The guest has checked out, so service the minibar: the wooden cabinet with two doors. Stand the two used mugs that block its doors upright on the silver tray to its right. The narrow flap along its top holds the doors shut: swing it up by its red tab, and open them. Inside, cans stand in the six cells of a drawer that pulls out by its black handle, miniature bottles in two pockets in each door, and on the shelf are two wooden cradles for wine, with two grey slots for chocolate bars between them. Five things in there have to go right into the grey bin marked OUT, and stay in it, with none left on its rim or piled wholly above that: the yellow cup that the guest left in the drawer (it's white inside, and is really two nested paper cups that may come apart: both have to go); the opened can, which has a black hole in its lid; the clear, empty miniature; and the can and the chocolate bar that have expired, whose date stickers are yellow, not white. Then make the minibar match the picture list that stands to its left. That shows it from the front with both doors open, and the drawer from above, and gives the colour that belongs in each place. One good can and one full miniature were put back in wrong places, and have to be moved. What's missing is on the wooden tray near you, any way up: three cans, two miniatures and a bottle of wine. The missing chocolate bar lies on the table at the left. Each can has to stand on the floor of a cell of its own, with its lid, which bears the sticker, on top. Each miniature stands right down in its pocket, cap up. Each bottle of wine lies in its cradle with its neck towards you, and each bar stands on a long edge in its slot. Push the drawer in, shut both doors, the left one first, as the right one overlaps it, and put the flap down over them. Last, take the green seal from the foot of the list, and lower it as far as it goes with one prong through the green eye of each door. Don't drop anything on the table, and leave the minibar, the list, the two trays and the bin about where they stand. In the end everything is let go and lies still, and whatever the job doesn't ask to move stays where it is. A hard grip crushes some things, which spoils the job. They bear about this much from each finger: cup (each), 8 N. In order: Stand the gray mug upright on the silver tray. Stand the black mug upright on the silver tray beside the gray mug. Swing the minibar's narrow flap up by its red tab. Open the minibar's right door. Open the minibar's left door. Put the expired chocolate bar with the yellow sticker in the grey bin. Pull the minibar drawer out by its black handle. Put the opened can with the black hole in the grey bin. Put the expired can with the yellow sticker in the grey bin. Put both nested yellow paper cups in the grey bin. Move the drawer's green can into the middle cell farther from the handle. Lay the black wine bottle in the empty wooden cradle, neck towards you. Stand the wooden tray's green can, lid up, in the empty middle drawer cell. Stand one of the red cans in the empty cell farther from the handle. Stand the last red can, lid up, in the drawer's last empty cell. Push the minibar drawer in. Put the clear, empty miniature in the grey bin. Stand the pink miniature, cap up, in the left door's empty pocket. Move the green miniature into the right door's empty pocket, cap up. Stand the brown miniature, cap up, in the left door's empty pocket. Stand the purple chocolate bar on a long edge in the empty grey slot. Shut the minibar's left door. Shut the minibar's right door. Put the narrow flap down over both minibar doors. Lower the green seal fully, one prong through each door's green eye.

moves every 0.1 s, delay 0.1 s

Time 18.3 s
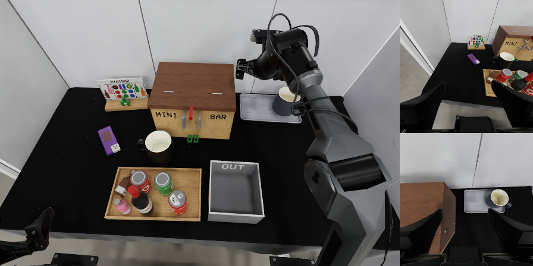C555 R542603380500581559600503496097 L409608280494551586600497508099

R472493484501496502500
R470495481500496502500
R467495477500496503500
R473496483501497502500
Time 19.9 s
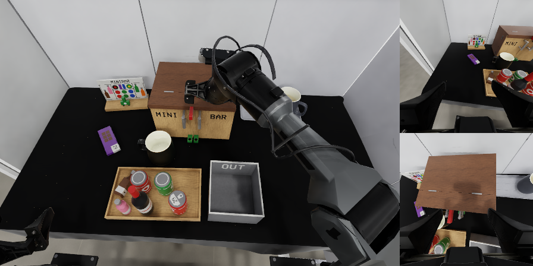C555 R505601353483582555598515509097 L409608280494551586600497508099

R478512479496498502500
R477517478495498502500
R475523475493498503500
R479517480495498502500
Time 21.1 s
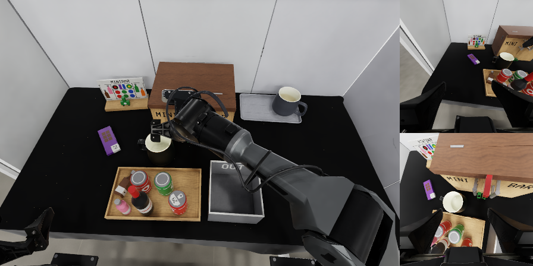C555 R483618336473584547596519520097 L409608280494551586600497508099

R471523497508487497500
R476519499508488497500
R483514499506491497500
R487513501507491496500
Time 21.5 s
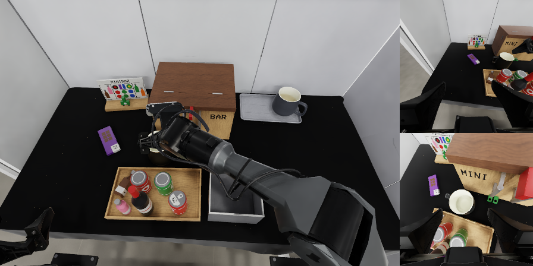C555 R474624336469581550593516532097 L409608280494551586600497508099

R489512501507491495500
R490512502507491495500
R490512502507491495500
R492511501505493496500
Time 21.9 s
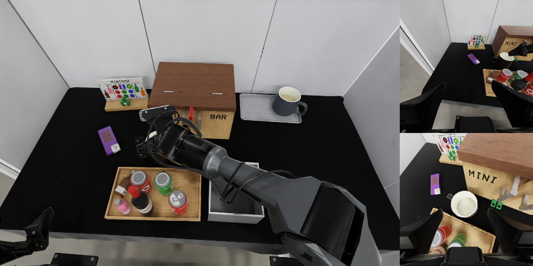C555 R471627337467578553591511540097 L409608280494551586600497508099

R493511502506492495500
R494511502506492495500
R495511503507491494500
R496509502505494495500
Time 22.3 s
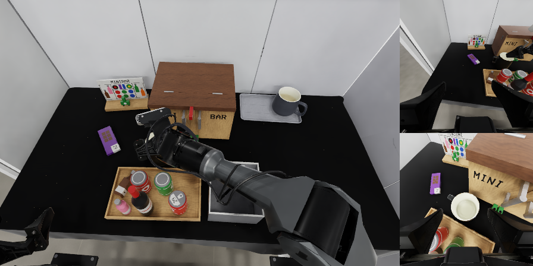C555 R469628338466576556588505547097 L409608280494551586600497508099

R497507500502496497500
R498506499501497498500
R498506498
R498506498
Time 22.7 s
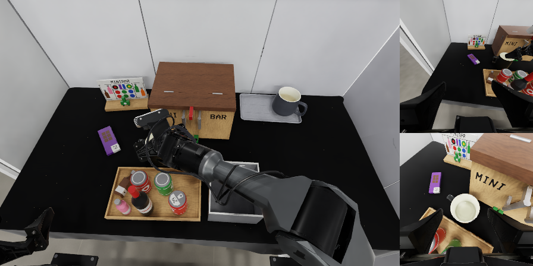C555 R469629339465575557586502550097 L409608280494551586600497508099

R499505499
R499504499
R499503499
R499502499
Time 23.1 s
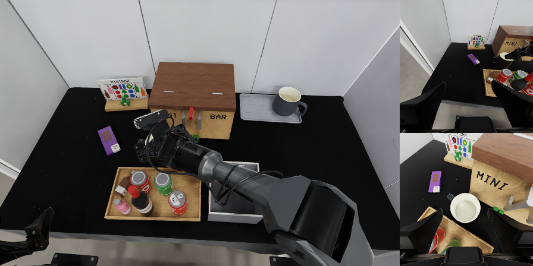C555 R469630338465575557586501551097 L409608280494551586600497508099

hold
hold
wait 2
R498510505
R496521510499501500500
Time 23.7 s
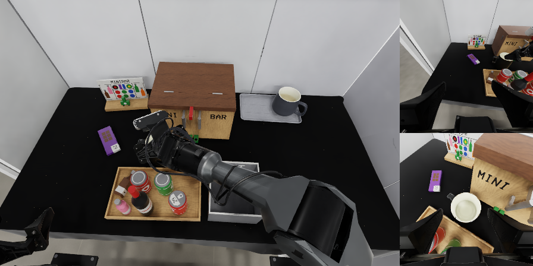C555 R468631338465575556585500552097 L409608280494551586600497508099

R494528513
R494529514
R495523515501502501500
R495517515502502502500
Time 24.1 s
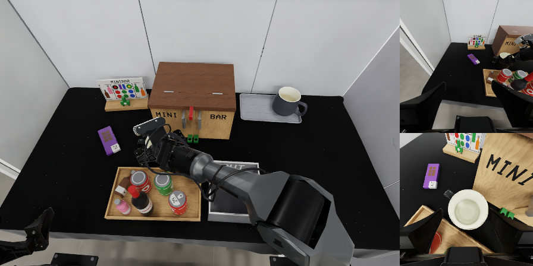C555 R466641340466577555585499553097 L409608280494551586600497508099

R497507512501502503500
R499500509501502503500
R500496506500502503492
R500495505500502502492
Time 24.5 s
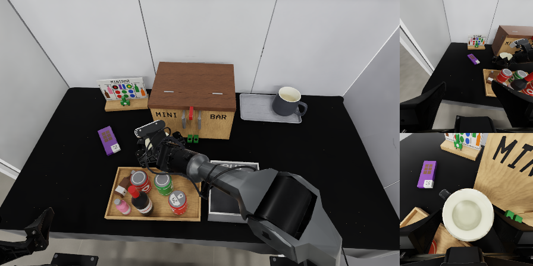C555 R465645342466576556585499553096 L409608280494551586600497508099

R500495505500502502485
R499495504500502502485
R499495503500502502486
R500496503500502502492
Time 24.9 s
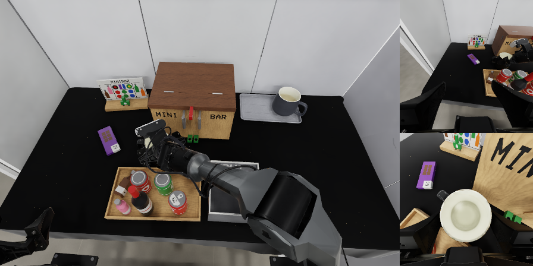C555 R465645343466576556585499553089 L409608280494551586600497508099

R500496502500501501492
R500487500500501501492
R500479498
R499474496
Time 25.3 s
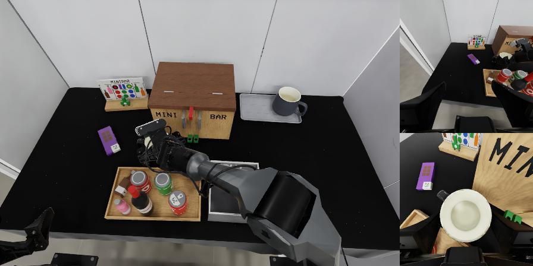C555 R465645343467576556586500551089 L409608280494551586600497508099

R498469496
R497470497503498502490
R496475498504498502490
R495480498504497502490
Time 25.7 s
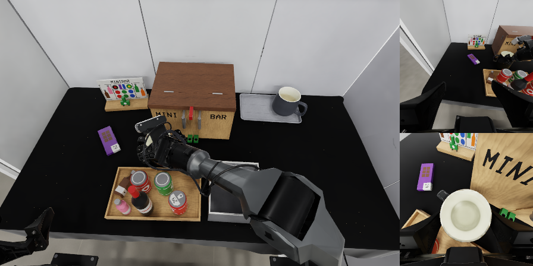C555 R467642343469578555587500549089 L409608280494551586600497508099

R496483498503497502490
R496483498503497502490
R496483499503498502490
R496486499503498502490
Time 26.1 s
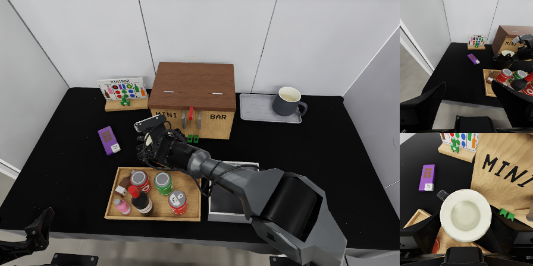C555 R466640342468577555587500550089 L409608280494551586600497508099

R497491499
R498495500
R499498500
hold
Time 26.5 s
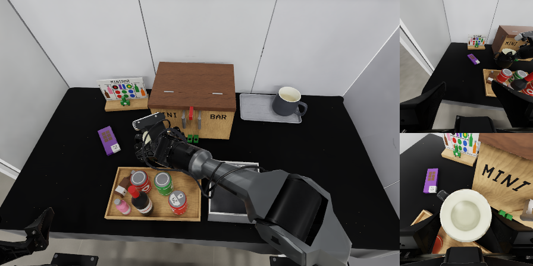C555 R466637342467576556586501551089 L409608280494551586600497508099

hold
hold
hold
hold
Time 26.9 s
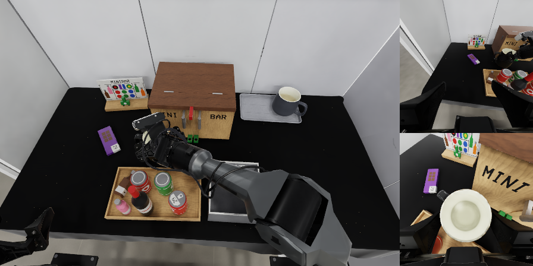C555 R465637342466575556586500551089 L409608280494551586600497508099

hold
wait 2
R499489494501498501490
R498477488502495502490
R502465484503493502490
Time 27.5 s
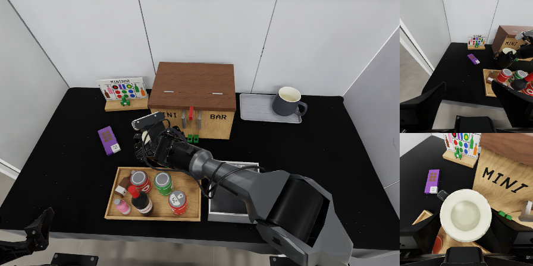C555 R465635342465575557585500552089 L409608280494551586600497508099

R506458482503492502490
R519460479501492500490
R532464476499493497490
R539474476496495496490
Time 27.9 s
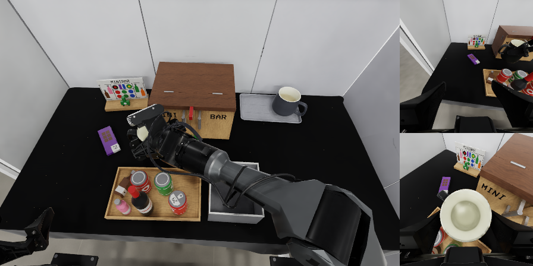C555 R467620336457571556579500561089 L409608280494551586600497508099

R541482479495497496490
R541487482494498496490
R529495488495499497490
R530495492495501498490
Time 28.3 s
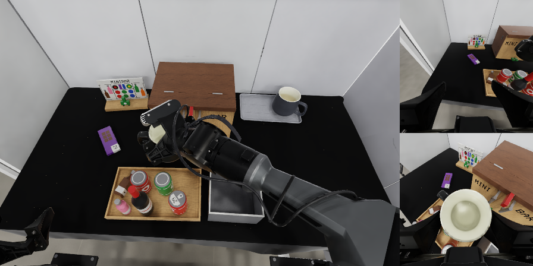C555 R478610328456573552576500565089 L409608280494551586600497508099

R534494494496503498490
R541492494496504498490
R531495496496504498490
R532495501497506499490
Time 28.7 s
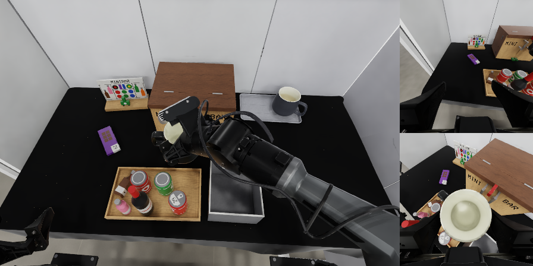C555 R489606325458575551577500564089 L409608280494551586600497508099

R535496504497508499490
R542495507497510499490
R532497505498508499490
R531497507498509500490
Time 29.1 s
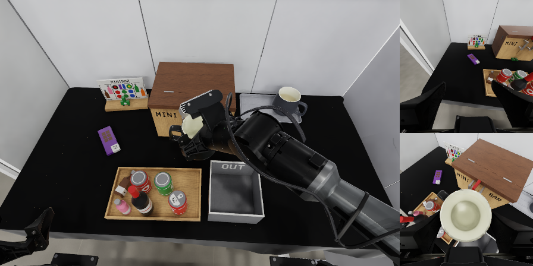C555 R500602327462575554582500557089 L409608280494551586600497508099

R534497510498511500490
R541496513498514499490
R533498510498511499490
R534498511498512499490
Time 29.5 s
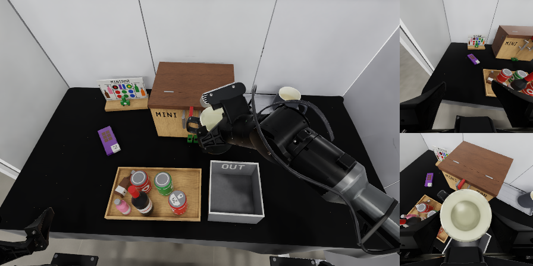C555 R511599329468575558588500548089 L409608280494551586600497508099

R536497512499514500490
R542495514499516500490
R532496511499513500490
R532496512499513501490
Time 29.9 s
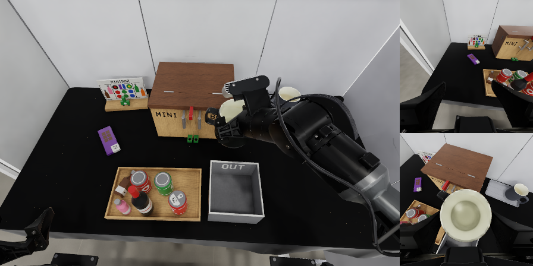C555 R522596332477574563593499536089 L409608280494551586600497508099

R534494515500514501490
R541491518501516501490
R530492514500512501490
R528496518500512501490
